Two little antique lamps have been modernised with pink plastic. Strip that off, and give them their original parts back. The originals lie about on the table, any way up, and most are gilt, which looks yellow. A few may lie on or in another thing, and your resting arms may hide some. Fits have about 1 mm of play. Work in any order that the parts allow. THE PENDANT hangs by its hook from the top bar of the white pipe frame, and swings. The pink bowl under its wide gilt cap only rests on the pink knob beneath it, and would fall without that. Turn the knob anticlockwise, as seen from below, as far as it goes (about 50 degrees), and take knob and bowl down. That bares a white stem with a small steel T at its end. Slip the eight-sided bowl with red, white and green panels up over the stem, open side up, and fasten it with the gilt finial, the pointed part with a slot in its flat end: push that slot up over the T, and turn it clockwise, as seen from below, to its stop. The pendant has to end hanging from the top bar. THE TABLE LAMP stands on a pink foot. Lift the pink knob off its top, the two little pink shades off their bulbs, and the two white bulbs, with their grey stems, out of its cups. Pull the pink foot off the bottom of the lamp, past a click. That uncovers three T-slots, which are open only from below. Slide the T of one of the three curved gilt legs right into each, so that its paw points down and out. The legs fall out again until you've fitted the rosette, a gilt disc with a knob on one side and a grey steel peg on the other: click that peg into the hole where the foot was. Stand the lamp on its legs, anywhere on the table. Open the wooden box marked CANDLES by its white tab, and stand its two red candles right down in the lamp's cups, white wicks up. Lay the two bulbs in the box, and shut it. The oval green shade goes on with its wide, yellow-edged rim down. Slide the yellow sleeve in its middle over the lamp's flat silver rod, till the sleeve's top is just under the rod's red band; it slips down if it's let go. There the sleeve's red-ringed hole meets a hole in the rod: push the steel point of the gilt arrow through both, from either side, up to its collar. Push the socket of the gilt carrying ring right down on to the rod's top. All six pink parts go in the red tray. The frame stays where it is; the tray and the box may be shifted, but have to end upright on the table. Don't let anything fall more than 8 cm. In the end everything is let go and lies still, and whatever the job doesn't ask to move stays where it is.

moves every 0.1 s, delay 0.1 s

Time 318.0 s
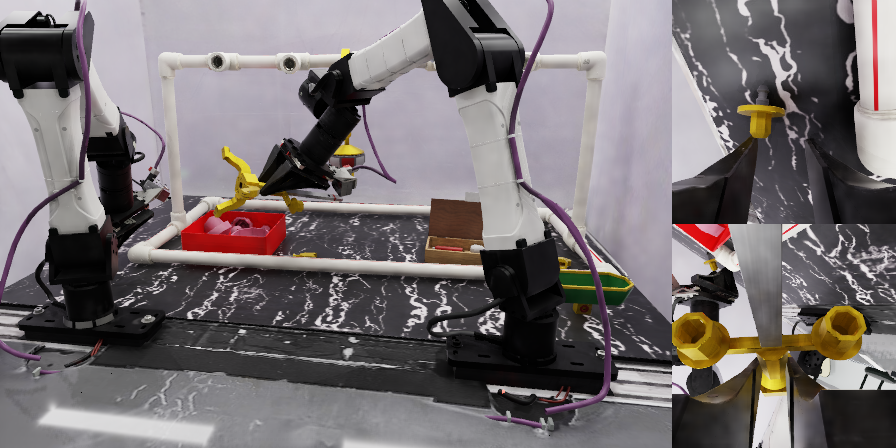C518 R467554469438578508544543421020 L384589487477588541585539463042

L490496516502504502500
L489497517501504501500
L489498517501504501500
L490496515502503501500
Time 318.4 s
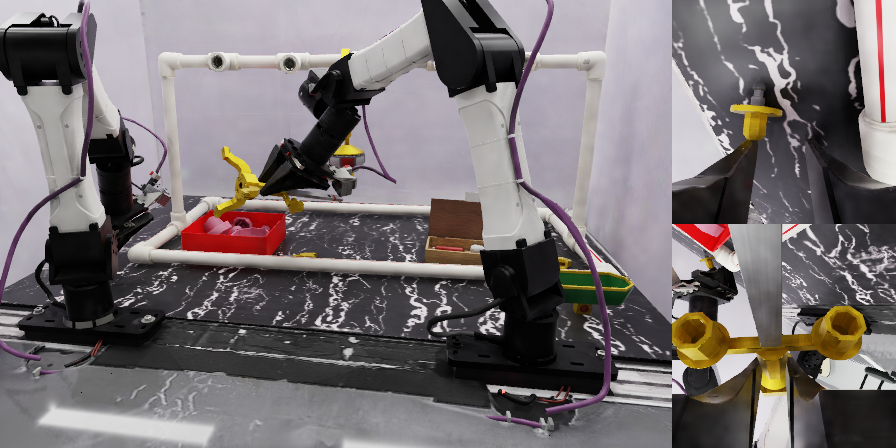C518 R467554469438578508544542421020 L383591488479590538583537459042

L491496511502503501500
L493496508502502501500
L493496508
L493496508
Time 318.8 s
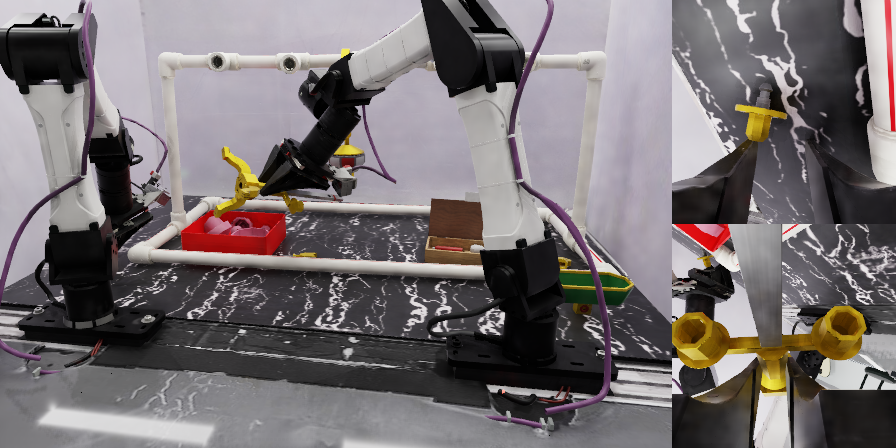C518 R467554469438578508544542421020 L382591490480590539583537458042

L493496508
L494496507
L495496505
L498496504
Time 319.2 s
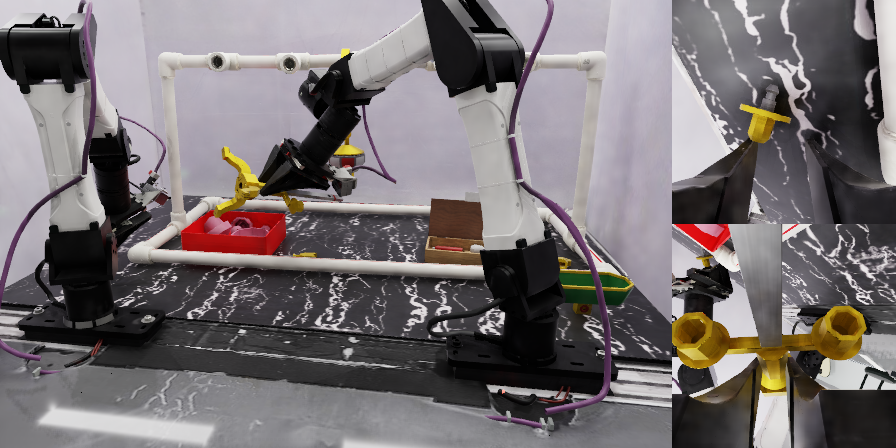C518 R467554469438578508544542421020 L381591491480590539582537457042

L499496503
L500496503
L500497502
L500498501
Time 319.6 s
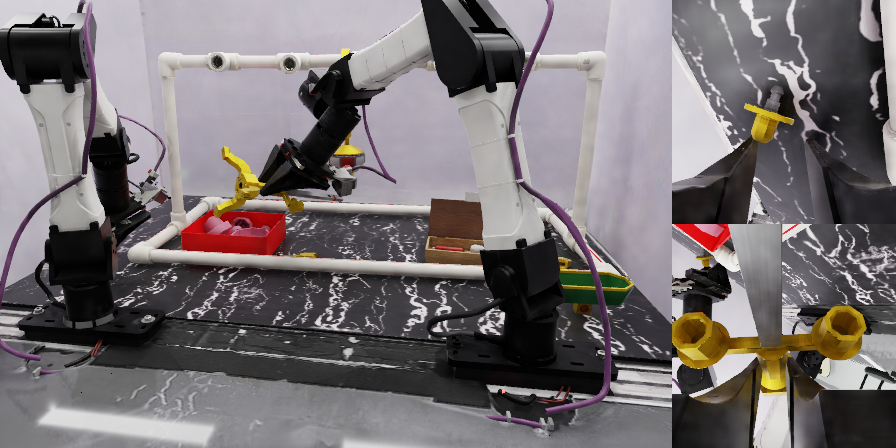C518 R467554469438578508544542421020 L380591492479589540582538457042

hold
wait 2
L500499500500500501464
L500499500500500501464
L500499500500500501475
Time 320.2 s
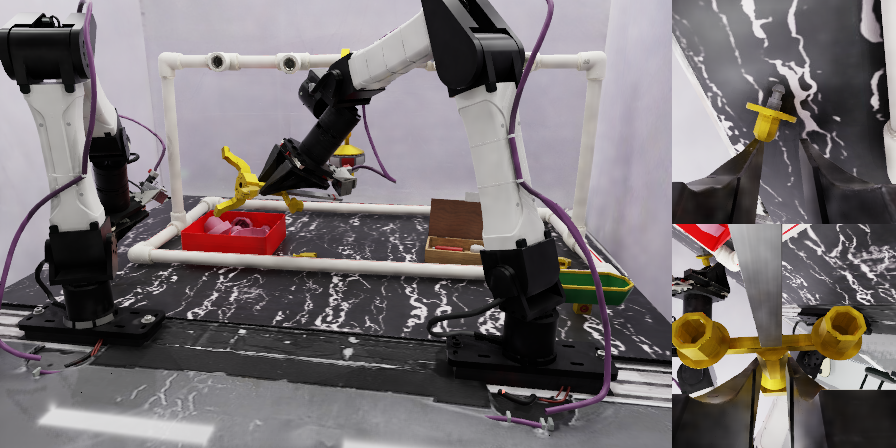C518 R467554469438578508544543421020 L380591492479589540582538457032

hold
hold
hold
hold
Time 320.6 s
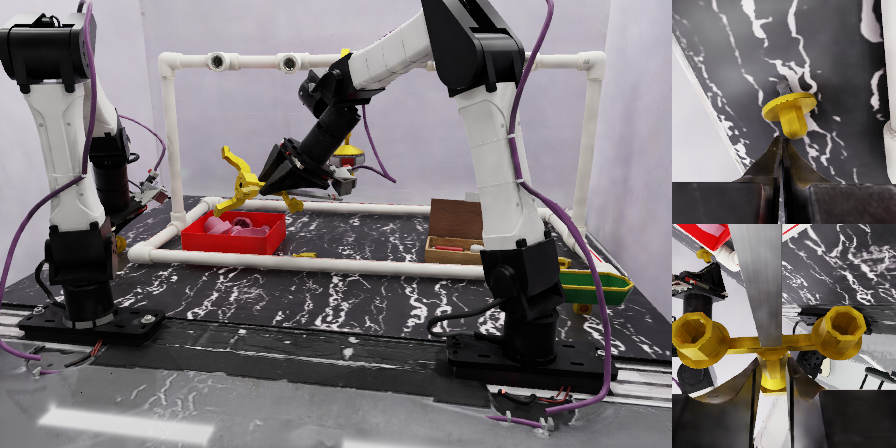C518 R467554469438578508544543421020 L380591492479589540582538457002

hold
hold
hold
hold
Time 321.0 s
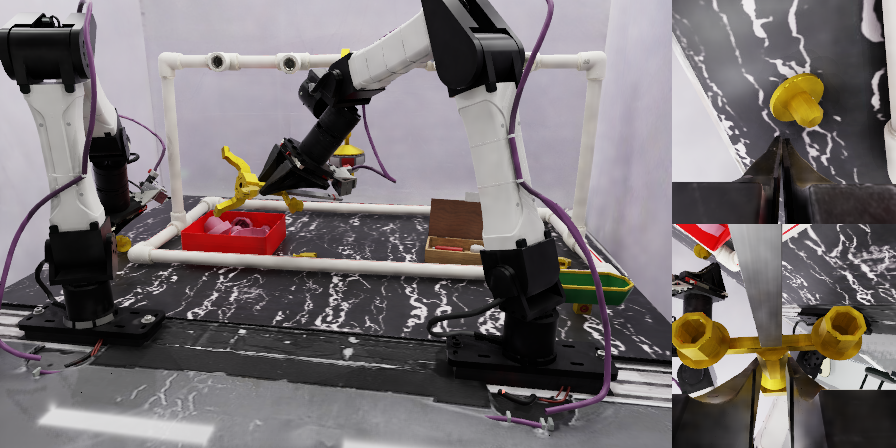C518 R467554469438578508544543421020 L380591492479589540582538457002

hold
hold
hold
hold
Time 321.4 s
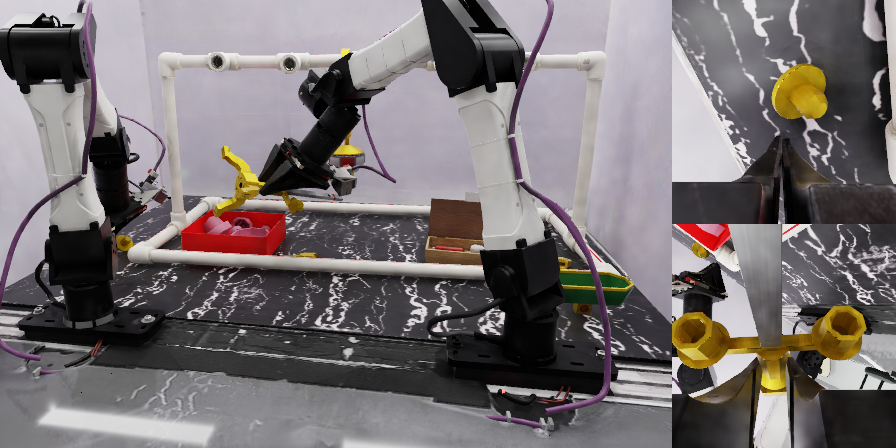C518 R467554469438578508544543421020 L380591492479589540582538457002

hold
L503491494501496498500
L506484488501491496500
L507480485505481493532
L508482483507473491532
L509485485510465488523
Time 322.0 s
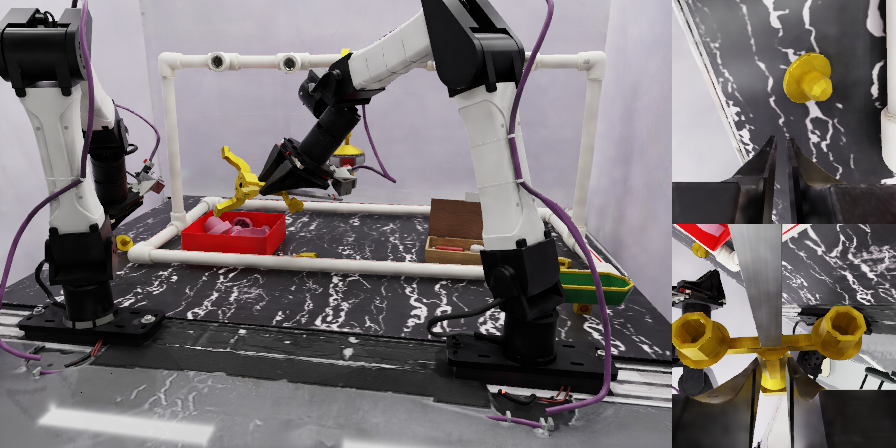C518 R467554469438578508544543421020 L381585490477587543586539467022

L510488486512459486500
L512488490516456484500
L512488494519454484500
L512491499520453483500
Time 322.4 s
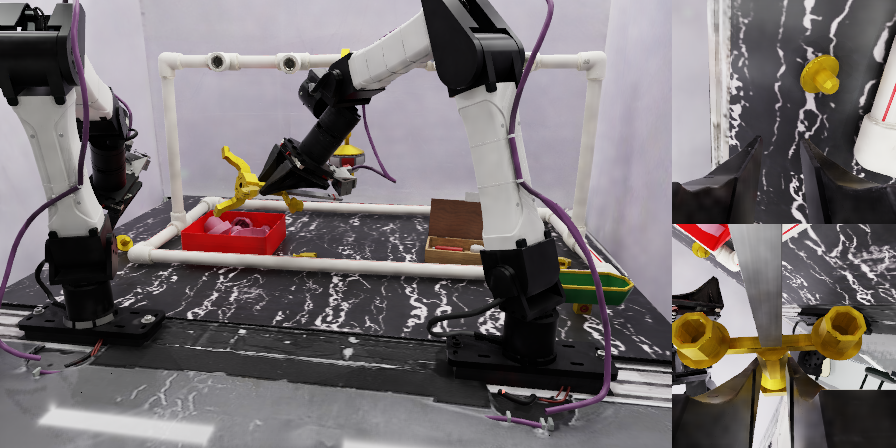C518 R467554469438578508544543421020 L383578489471582548595531504034

L512495501520453482500
L511501503520453482500
L510502506521454482500
L508505509522455483500
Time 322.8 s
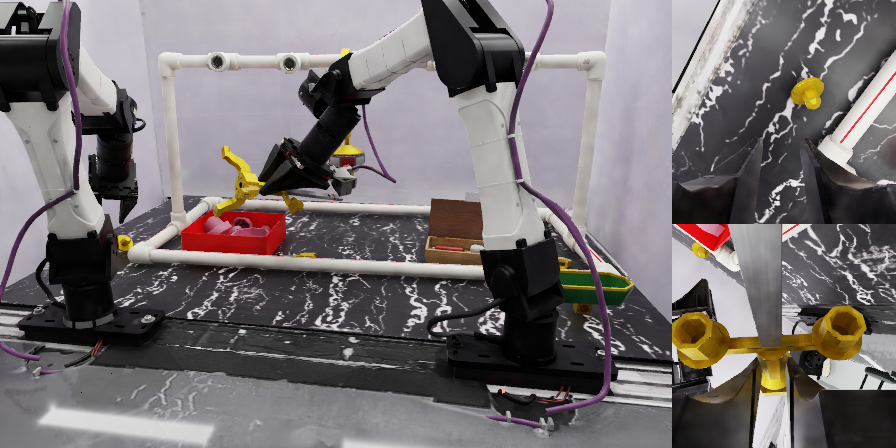C518 R467554469438578508544543421020 L387574491464578552590515541034

L505507510522456483500
L503513509520459484500
L502520507516462485500
L502525506512468487500
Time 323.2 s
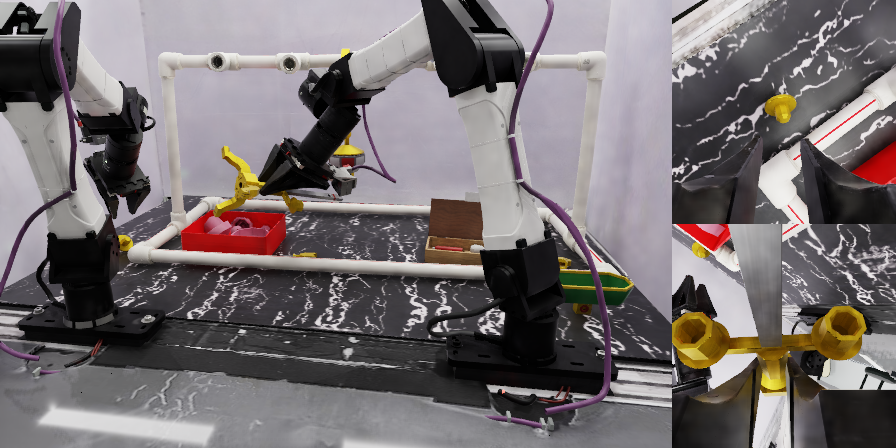C518 R467554469438578508544543421020 L390572495455572553565485575034

L503527506509474489500
L501531500504481493500
L500534493500487496500
L499530490497491498500
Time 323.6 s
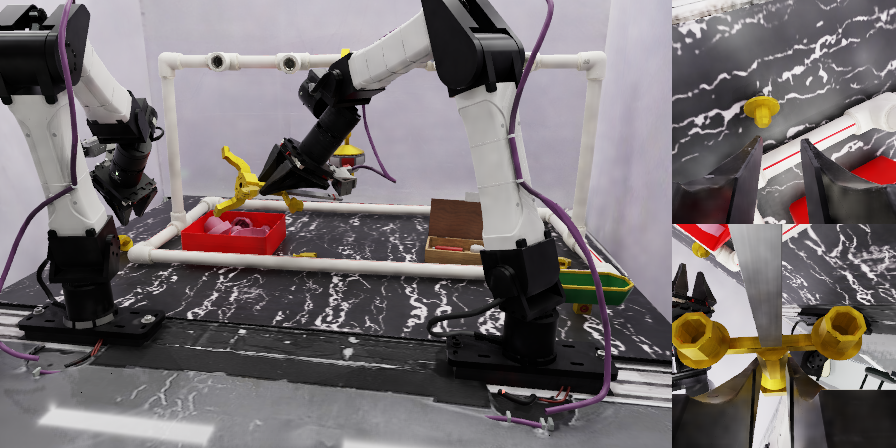C518 R467554469438578508544543421020 L392577498452572550545471584034

L498524489497494500500
L498516492497496501500
L497514492497497502500
L497515491496497502500
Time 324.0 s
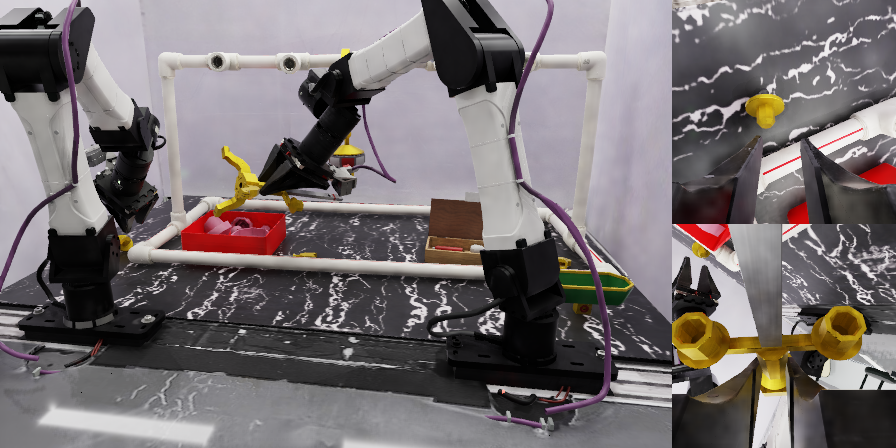C518 R467554469438578508544543421020 L392580498451572549541470586034

L497515490496498502500
L498514491496498501500
L498509493497499501500
L499503498
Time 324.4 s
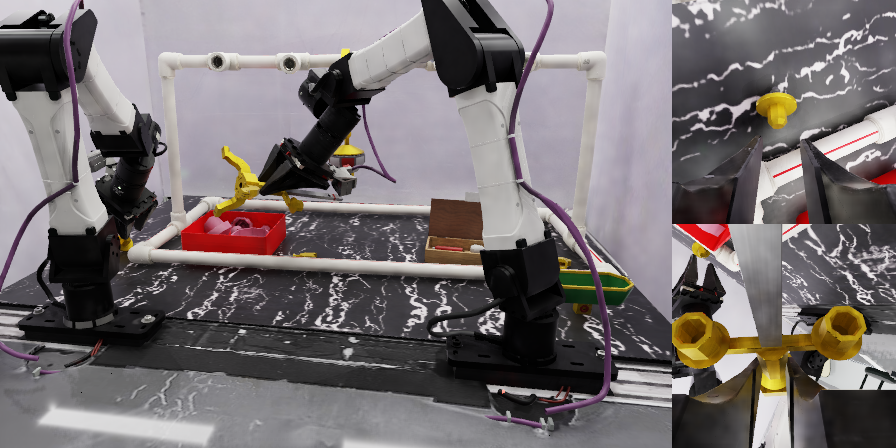C518 R467554469438578508544543421020 L392583496450573546540472587034

hold
hold
hold
L498504501498500499500
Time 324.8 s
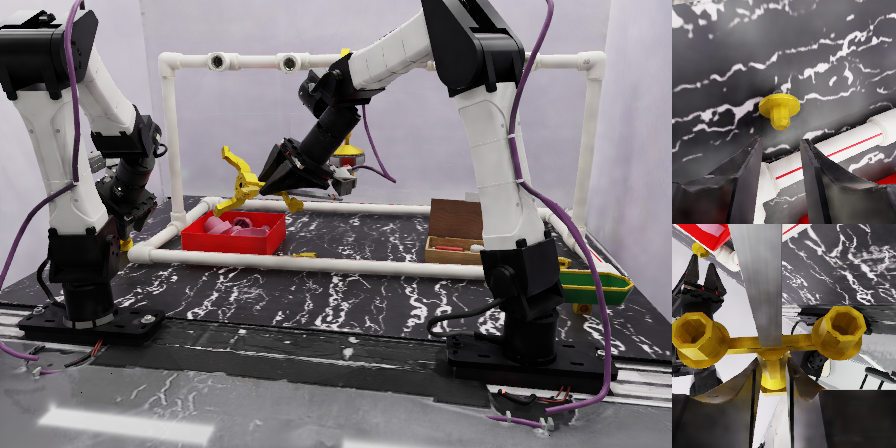C518 R467554469438578508544543421020 L391584496449573546540473588034

L495508503496499499500
L495507503497499499500
L494505506497499499500
L493499510
L491499512500499499500
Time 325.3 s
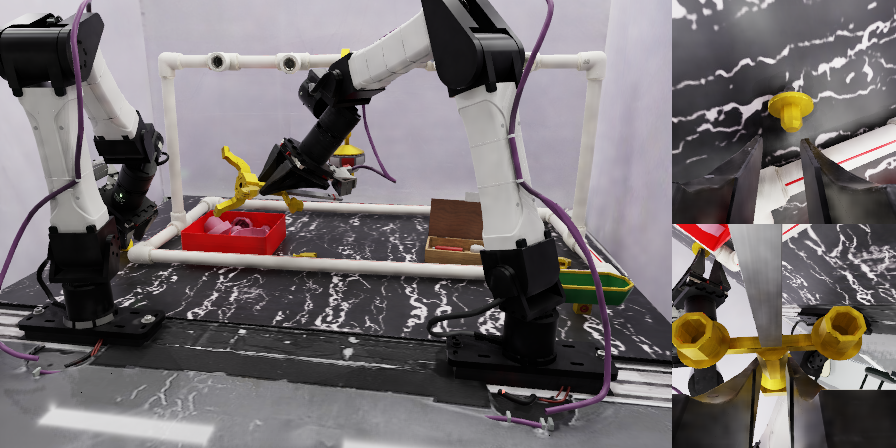C518 R467554469438578508544543421020 L391588495449576541540478589034

L491498513500499499500
L492497514500499499500
L492497514500499499500
L493496513
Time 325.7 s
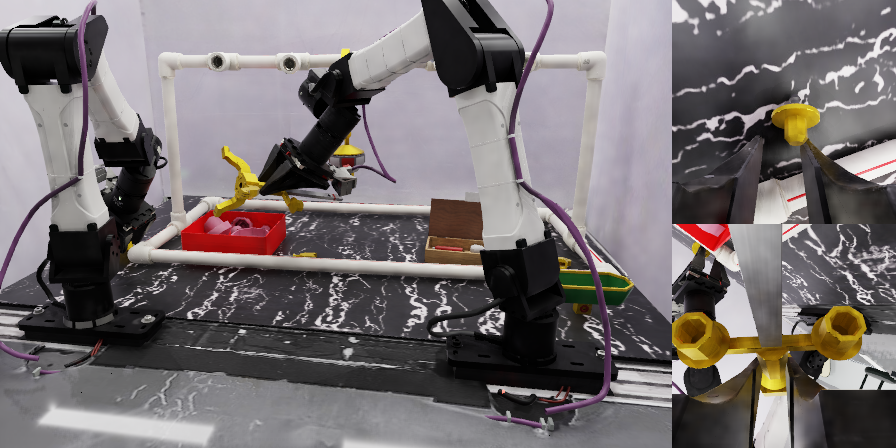C518 R467554469438578508544543421020 L389591495448577538538481591034

L494495511
L495493510
L496491510
L496491510
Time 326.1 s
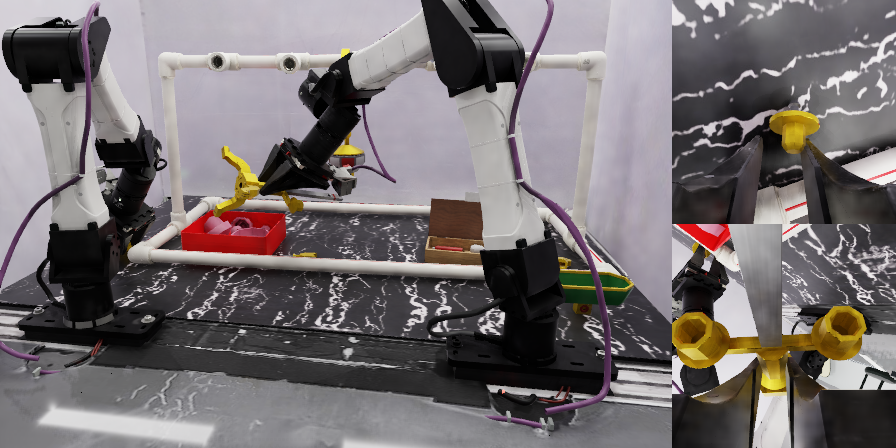C518 R467554469438578508544543421020 L389591496448577536537482591034

L497493508
L500497504
hold
L502501500
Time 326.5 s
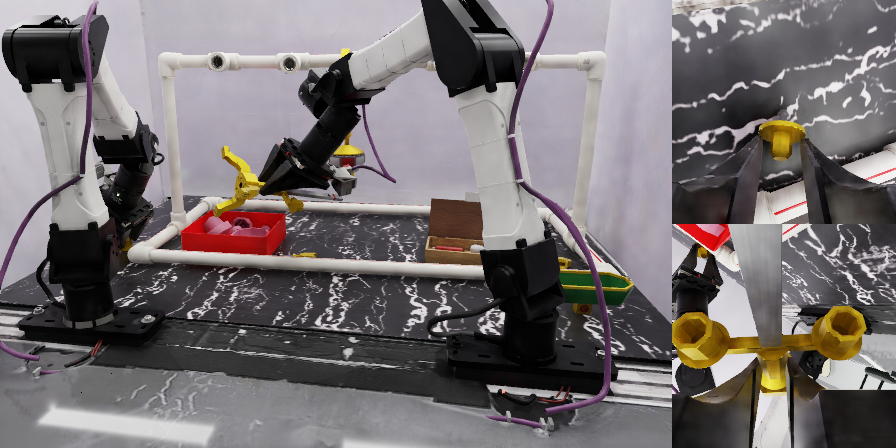C518 R467554469438578508544543421020 L387589498448576538537480591034

hold
hold
hold
hold
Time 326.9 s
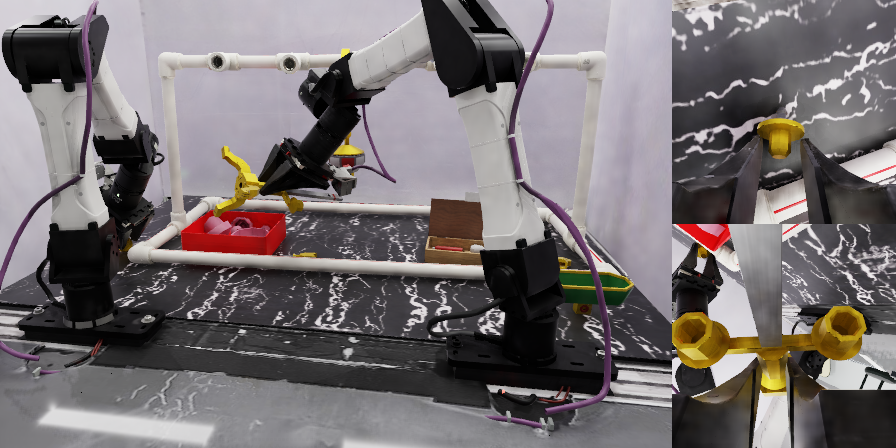C518 R467554469438578508544543421020 L388590499449577538537480590034

L500500499499500501472
L500500499500500500472
L500500499500500500481
L500500499499500500490
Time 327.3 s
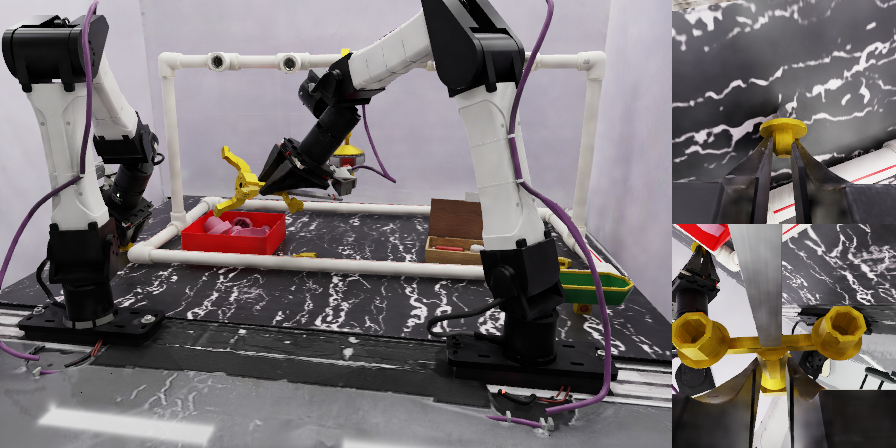C518 R467554469438578508544543421020 L388590499449577538537480590017

L500500499499500500490
L500500499499500500490
hold
hold
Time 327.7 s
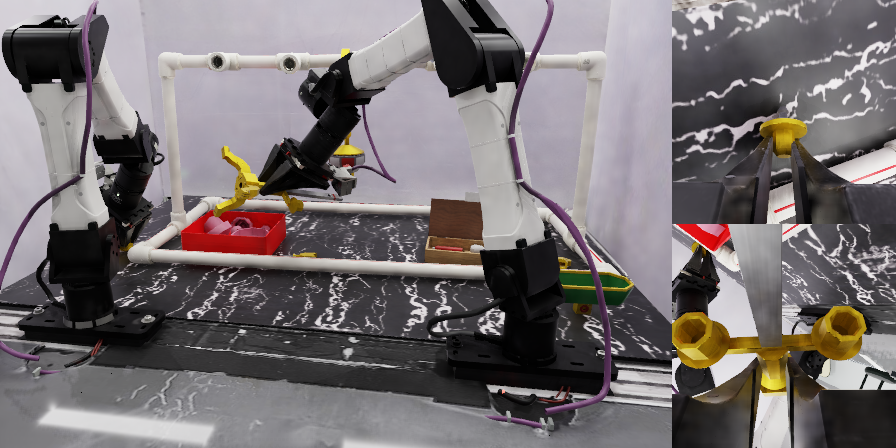C518 R467554469438578508544543421020 L388590498449577538537480591017

hold
hold
L500494494497501501490
L501487488494501500490
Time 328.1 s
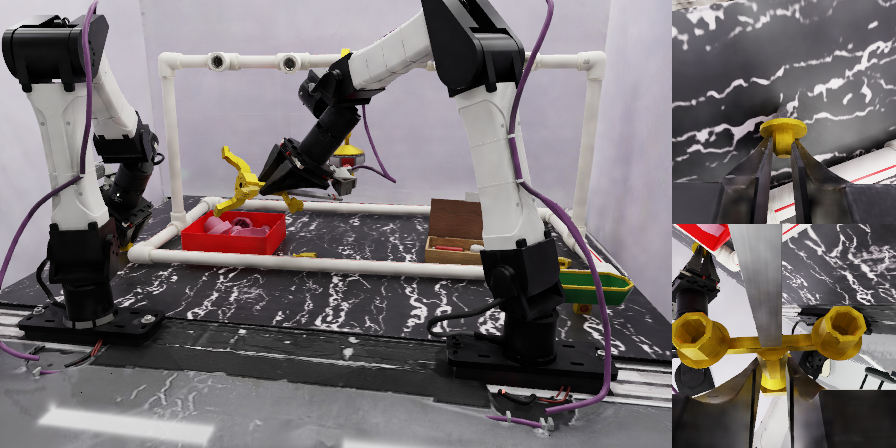C518 R467554469438578508544543421020 L388589498449577538537481591017

L502473493495507502490
L504459501499512504490
L515454496502523506490
L526457486503532508490
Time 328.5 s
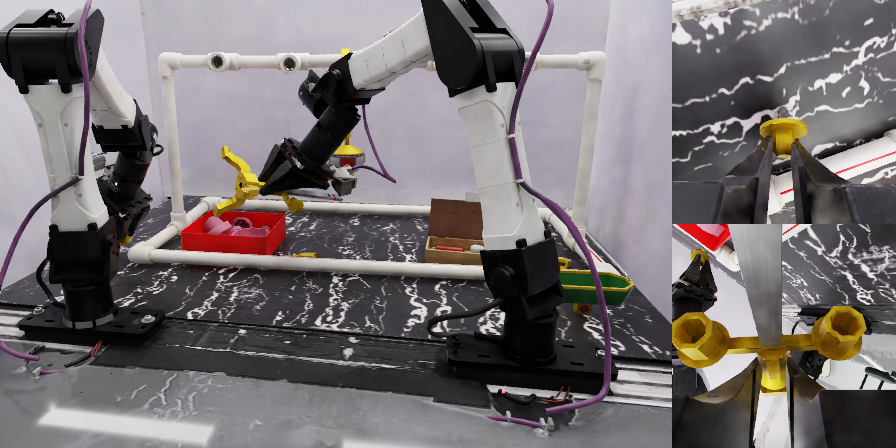C518 R467554469438578508544543421020 L388583497450578537543485589017

L537466470501541510490
L545477458499547512490
L547486453498550513490
L547488454498551514490
